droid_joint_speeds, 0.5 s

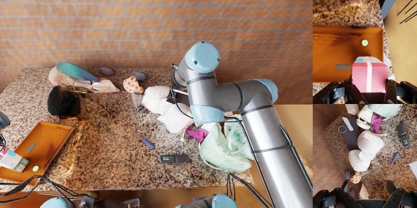R joints 100 -112 93 -103 -89 -59, 407 -134 527, 52 12 -85, -81 37 -45, 87. L joints 131 -89 111 -112 -90 -35, 265 758 190, 1 0 -100, -97 23 -1, 64. Camera -75 -48 998, 64 -2 -77, -2 -100 2

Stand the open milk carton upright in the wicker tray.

[0.00, 0.00, 0.00, 0.00, 0.00, 0.00, 0.00, 0.00, 0.00, -0.01, 0.02, 0.00, 0.01, 0.00]
